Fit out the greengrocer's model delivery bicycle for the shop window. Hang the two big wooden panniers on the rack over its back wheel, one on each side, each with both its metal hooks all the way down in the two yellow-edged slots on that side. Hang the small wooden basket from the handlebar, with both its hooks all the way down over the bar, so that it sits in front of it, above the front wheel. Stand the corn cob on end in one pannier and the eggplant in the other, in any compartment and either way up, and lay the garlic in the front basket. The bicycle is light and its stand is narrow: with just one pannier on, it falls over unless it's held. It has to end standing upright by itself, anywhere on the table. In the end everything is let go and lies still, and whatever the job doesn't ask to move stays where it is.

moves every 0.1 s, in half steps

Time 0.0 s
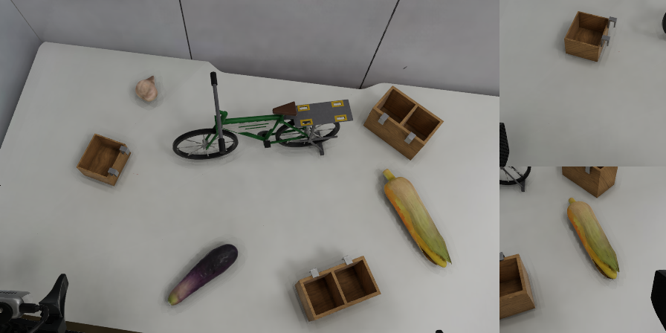C569 R572651250491554584600501510101 L422658268503561579600498498100

R501492496498500500500 L503492495500502498500
R503484494496500501500 L507484491498506498500
R508482511484504500500 L526482498491518495500
R513484533473508498500 L544484508483532492500
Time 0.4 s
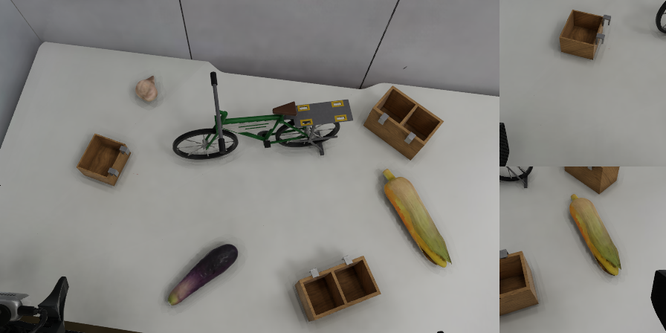C569 R572649251490558581599503510101 L423656267508563577600497493100

R521496566465514495488 L574504526470544490492
R526504589463518493488 L594520540462550491492
R531514611466522490480 L611536545461548497482
R533518623470526490485 L621542544464546501485
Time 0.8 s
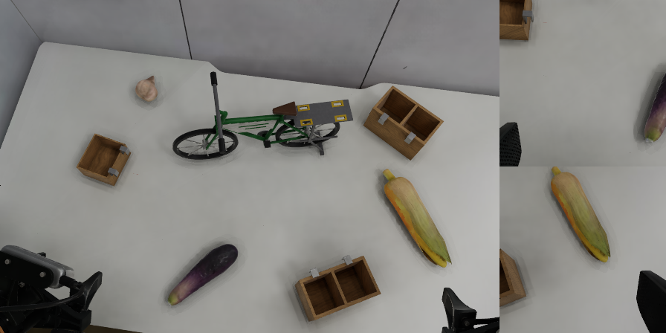C569 R575652264499576565600501501079 L438661273529578556593491466082

R530524631476528489478 L626552533471540508478
R529528637478530489484 L631562525473538512485
R525538640485530490479 L629564515484534516480
R522544644489530491486 L630566507490536517486
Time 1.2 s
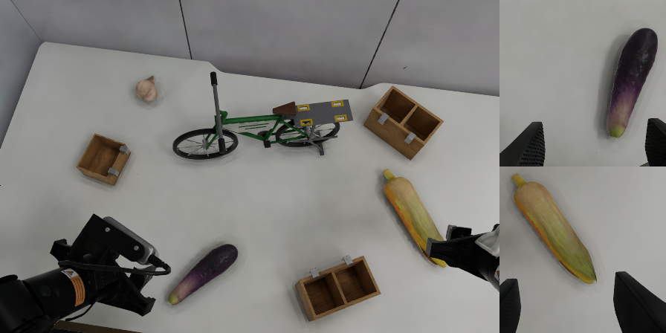C569 R580659286513585551599495484051 L458672275532588535584491446055

R520552647493532493485 L641560495498536512483
R518556649497534494490 L646554490501538510488
R516560649504538497493 L655546479506540503490
R514564649508542499500 L659542470508540501495
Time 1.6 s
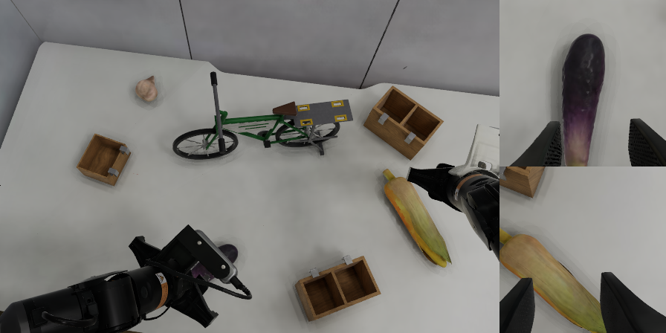C569 R582671309524587543593491464038 L481683273530591527570498428038

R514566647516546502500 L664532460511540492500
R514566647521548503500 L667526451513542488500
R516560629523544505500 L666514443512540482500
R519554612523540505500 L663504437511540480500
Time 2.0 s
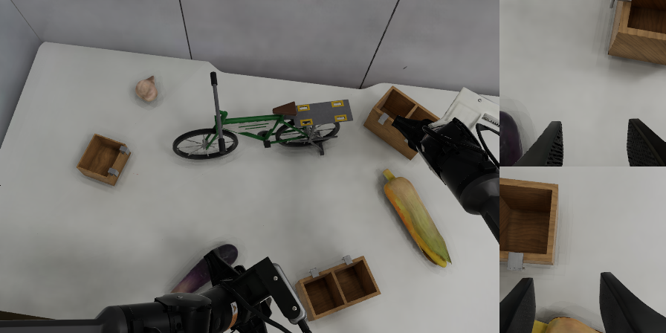C569 R584683332534584542580497441037 L507689265541588524550501414037

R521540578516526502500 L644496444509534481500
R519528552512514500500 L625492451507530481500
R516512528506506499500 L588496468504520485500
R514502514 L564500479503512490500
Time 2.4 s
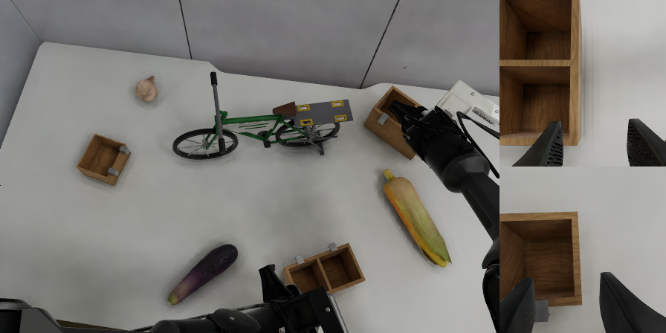C569 R585689339536583543575502434037 L525689258551583520536501407037

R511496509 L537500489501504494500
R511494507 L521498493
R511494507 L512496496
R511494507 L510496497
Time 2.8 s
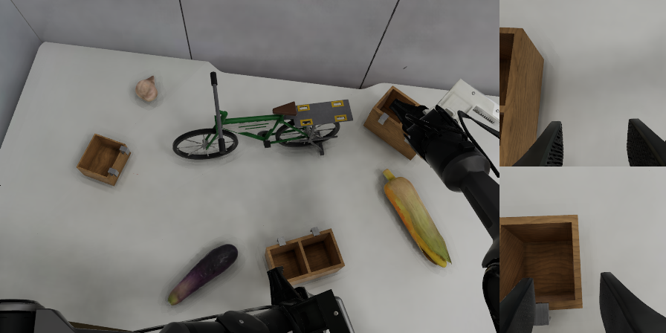C569 R585688340536582544575502433037 L527689258552583520535501406037

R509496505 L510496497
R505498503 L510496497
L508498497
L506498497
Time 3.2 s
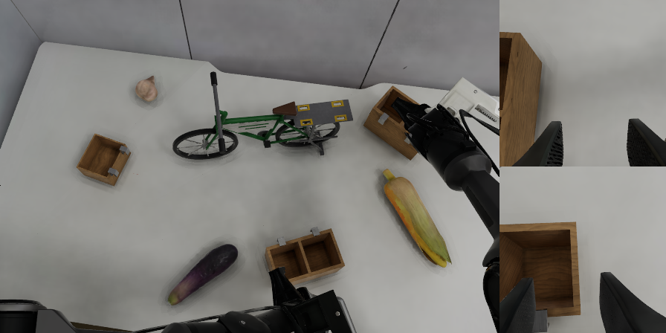C569 R586688340537582544575502433037 L528689257553582520535500406037

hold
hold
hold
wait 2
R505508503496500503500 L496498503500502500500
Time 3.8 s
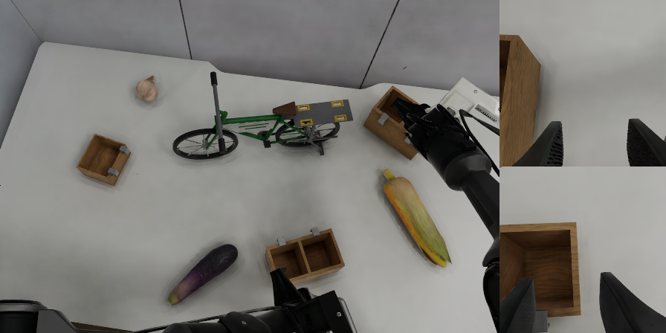C569 R586688340537582544575502433037 L528689257553582520535500406037

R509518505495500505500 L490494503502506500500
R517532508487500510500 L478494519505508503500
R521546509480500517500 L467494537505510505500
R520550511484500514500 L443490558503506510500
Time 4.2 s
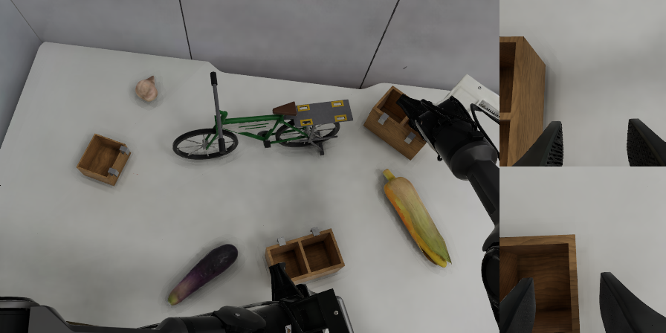C569 R589692343534585540575502433037 L527688258554582519530503405037

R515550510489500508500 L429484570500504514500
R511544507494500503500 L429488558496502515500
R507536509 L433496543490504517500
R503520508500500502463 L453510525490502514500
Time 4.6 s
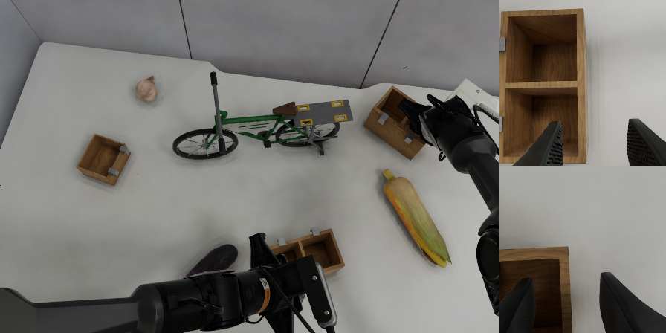C569 R592700344531588536574501433037 L518686269549586517528503404037

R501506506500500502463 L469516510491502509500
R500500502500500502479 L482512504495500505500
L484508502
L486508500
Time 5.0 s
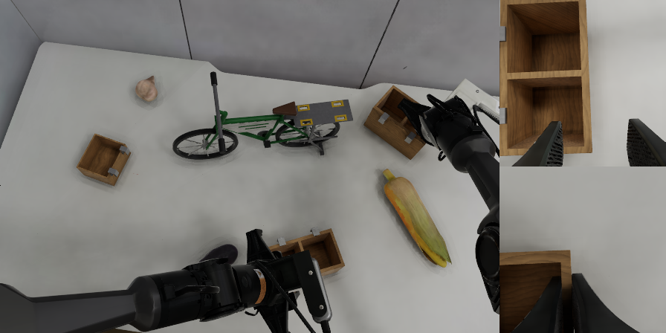C569 R592701344531588536574501433005 L516687269547587514526501403037

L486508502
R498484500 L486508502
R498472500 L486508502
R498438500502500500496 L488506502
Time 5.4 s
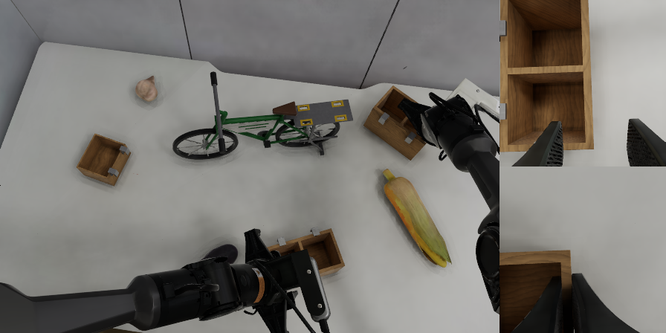C569 R592700344530589535575500433005 L515688270546588513527500404037

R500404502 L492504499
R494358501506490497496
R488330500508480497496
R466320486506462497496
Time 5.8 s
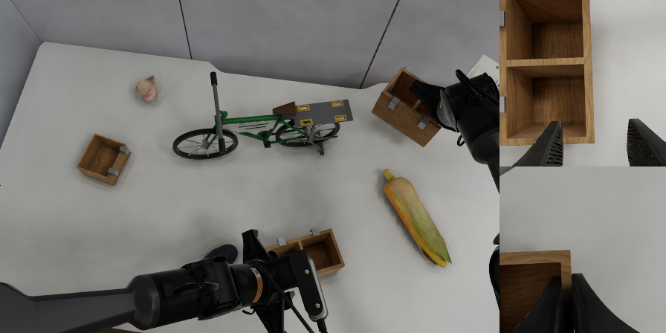C569 R592680345529588538579500438005 L514688270545589513527500404037

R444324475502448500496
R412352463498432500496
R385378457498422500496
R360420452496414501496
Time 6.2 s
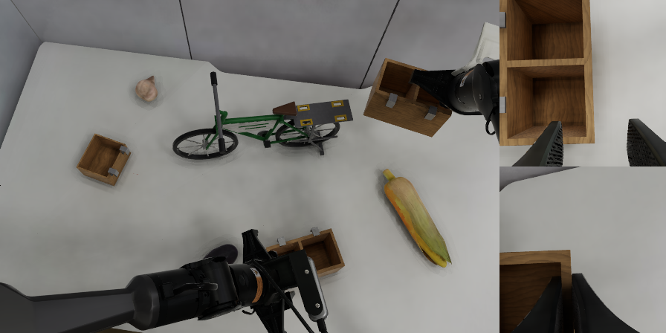C569 R582659341517588544594500465005 L514688270545588513527500404037

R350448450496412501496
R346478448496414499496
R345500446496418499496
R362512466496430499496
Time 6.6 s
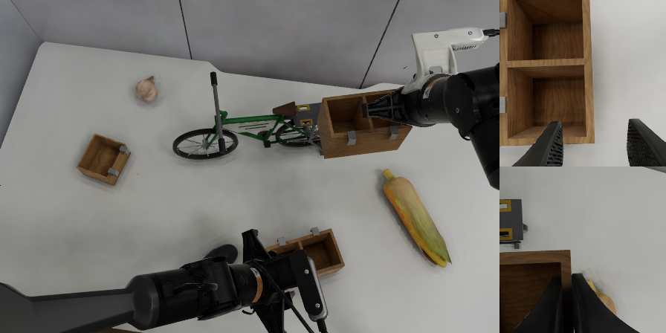C569 R556655332494590543598499518005 L514688270545588513527500404037

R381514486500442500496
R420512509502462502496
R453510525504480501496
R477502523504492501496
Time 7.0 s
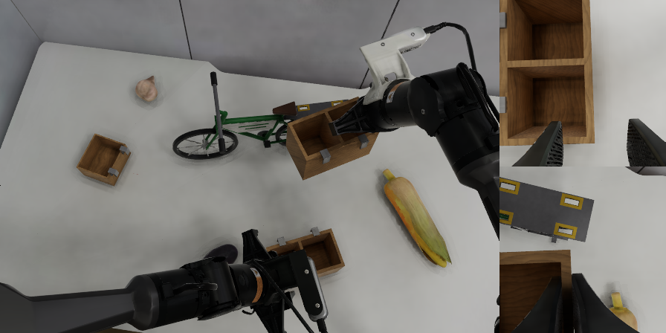C569 R544659333486591540592498538005 L514688270545588513527500404037

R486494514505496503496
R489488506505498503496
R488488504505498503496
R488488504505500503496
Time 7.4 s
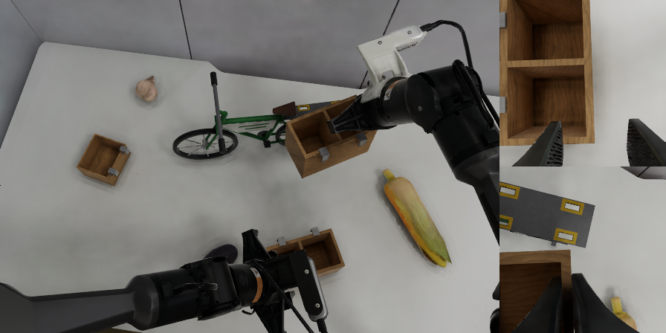C569 R544659334485591540592498539005 L514688270545588513527500404037

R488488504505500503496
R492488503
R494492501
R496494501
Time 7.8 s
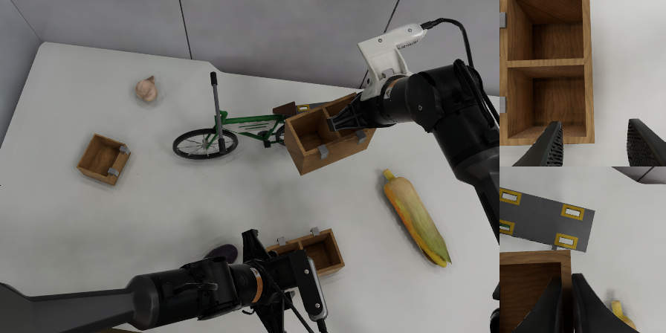C569 R543659334485590541592498539005 L514688270545588513527500404037

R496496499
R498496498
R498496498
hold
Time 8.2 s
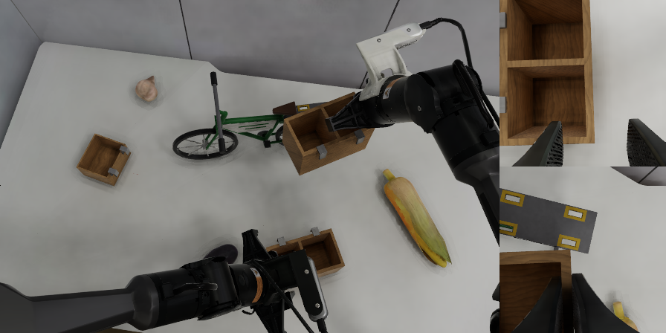C569 R543658334484590541592498539005 L514688270545588513527500404037

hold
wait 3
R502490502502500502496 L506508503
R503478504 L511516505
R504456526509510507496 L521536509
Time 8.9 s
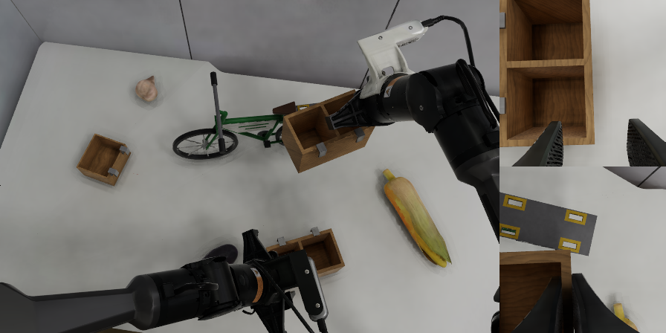C569 R542655335483589543592499538005 L515689270545588513527500404037

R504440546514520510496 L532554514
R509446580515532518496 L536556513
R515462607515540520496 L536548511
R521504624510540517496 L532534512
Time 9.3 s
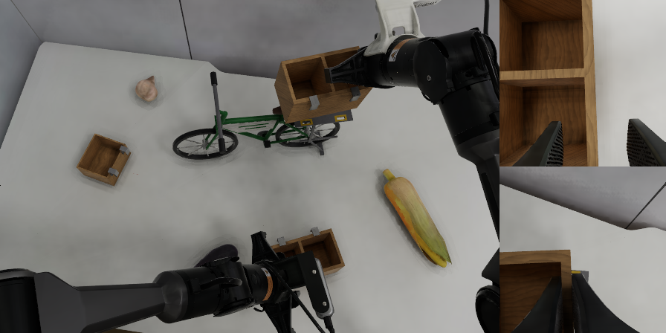C569 R541644349481581556597506523005 L518698271544589512527500404037

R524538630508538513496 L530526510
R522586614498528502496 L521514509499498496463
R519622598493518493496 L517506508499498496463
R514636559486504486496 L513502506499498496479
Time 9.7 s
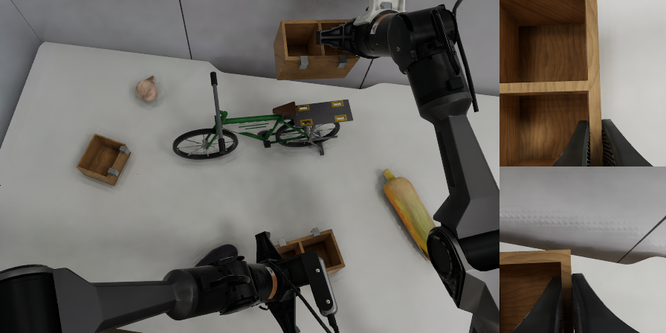C569 R542654366486579560599510510005 L519700271544589512527500404006

R512634529483496482496 L513500504502500498495
R512606502484492484496 L513502504502500498495
R511580490488490485496 L513502504502500498495
R512552484492492489496 L511490505
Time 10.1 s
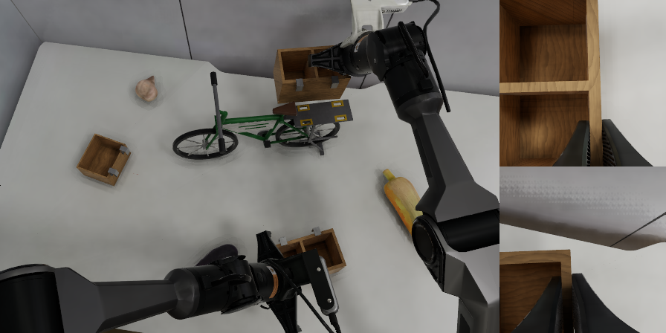C569 R542675367490586550599504512005 L520700272544589512528500404006

R512534482497496492496 L508478503
R512514486 L505452505
R513502492 L505426509500498498495
R512498498 L514410545498494498495
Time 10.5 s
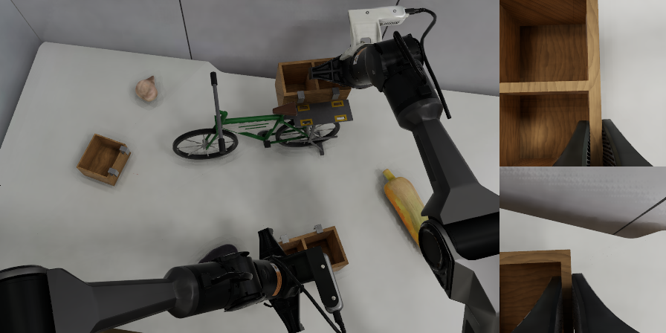C569 R543678365491587549599503513005 L521696273543590512528500404006

R512498500 L525408577494492499495
R510500501 L525422594494494501495
R510500501 L520440590494496501495
R510500501 L510466561
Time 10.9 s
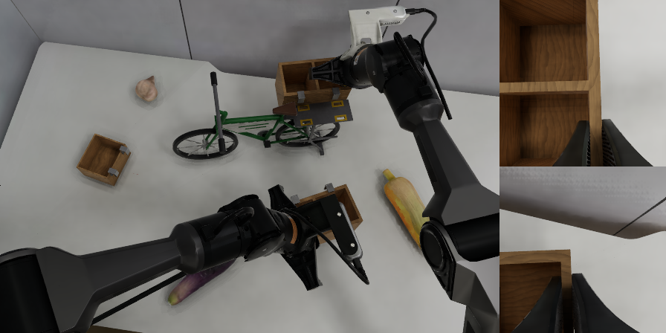C569 R543678365491586550599503513005 L525684288543590512533497406006

R512500500 L503478540
R508500501 L502486518
R504500501 L503488504
R502500500 L502488498
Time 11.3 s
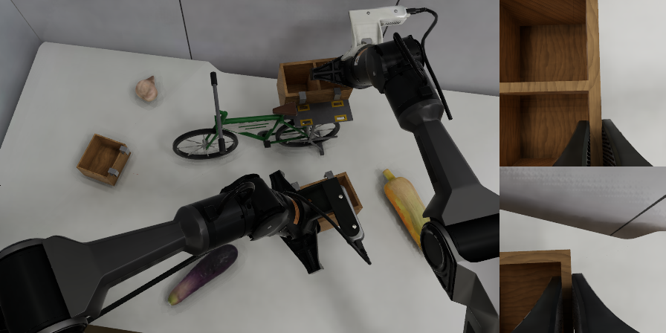C569 R544678365492586550599502513005 L526683292542590511533496406006

L502488498
L502488500
L502488500
L502490500
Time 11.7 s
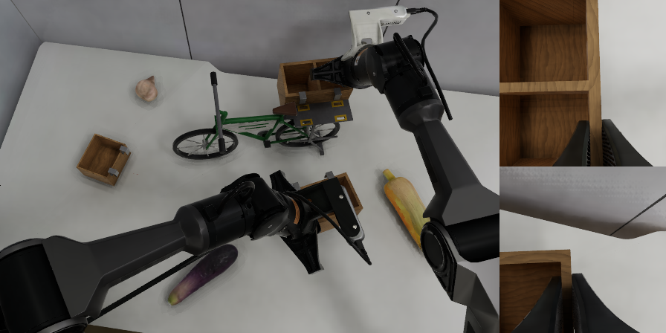C569 R544678365492586550599501513005 L526683292542590510533496406006

L502492498
L502492500
L500494500
L500494500
L500496500
L500496500
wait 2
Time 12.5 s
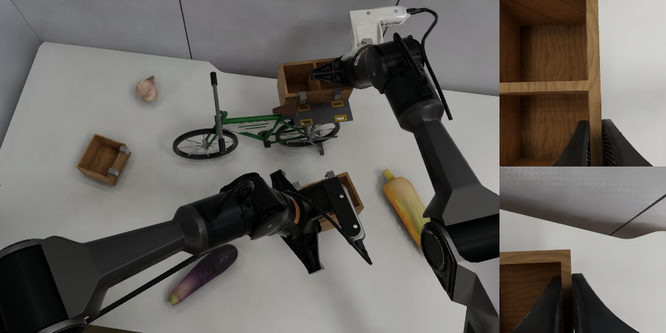C569 R544678365492586550599501513005 L526682292542590510532496406006

hold
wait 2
R502502500 L501488504
R504504499 L501478508
R504504499 L506470527500504500495
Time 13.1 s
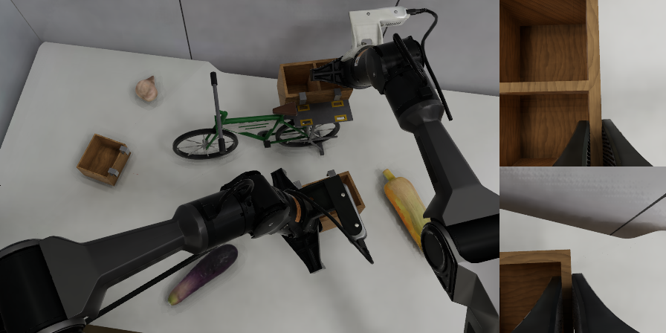C569 R544678364492586550599501513005 L526680292542590510532496405006

L508466543502508500495
L507476552502510500495
L504494548501512504495
L503506540501512506495
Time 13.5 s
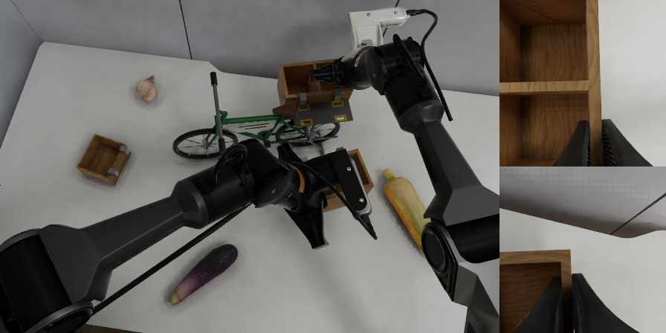C569 R544679364492586550599501513005 L528674300545589510527497404006

L503508538499512506495
L503506538501512504495
L503506540500514502495
L503506540500514500495
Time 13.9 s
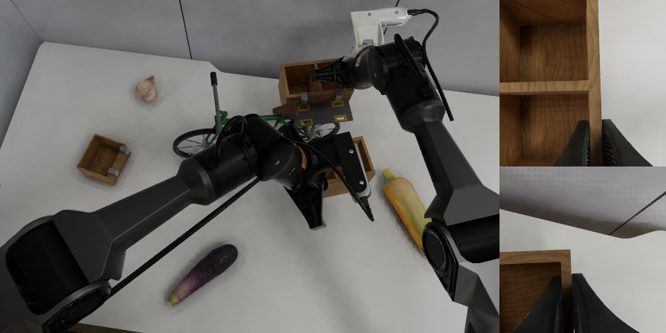C569 R545679365492586550599501513005 L529673307545589508520498402006

L503506538498512500495
L503510538498512500495
L503512538496510501495
L501520536496508501495
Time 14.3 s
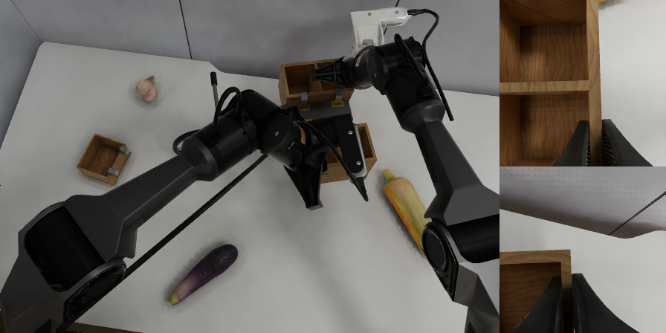C569 R545679365492586550599501513005 L529673314546588505514498401006

L501526534496506501495
L498530531
L498530527
L498524516
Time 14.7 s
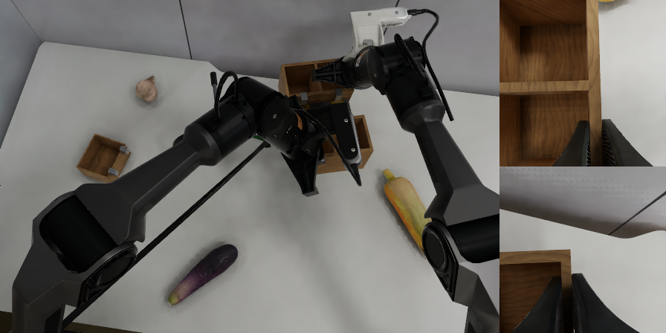C569 R545679365492586550599501513005 L529675319547588504513498401006

L499516506
L500512500
L502510498
L502510498
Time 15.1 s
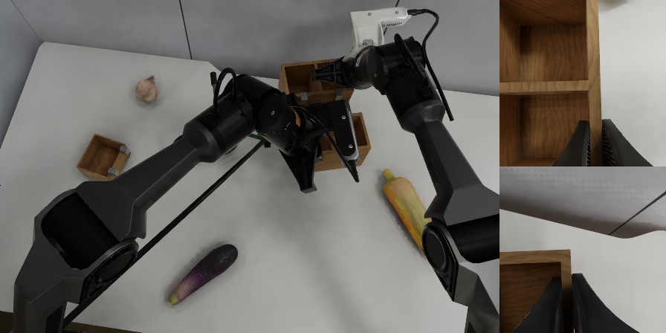C569 R545679365492586550599501513005 L529676320547588504513498401006

L502510498
L500510498
L500508498
L500504500
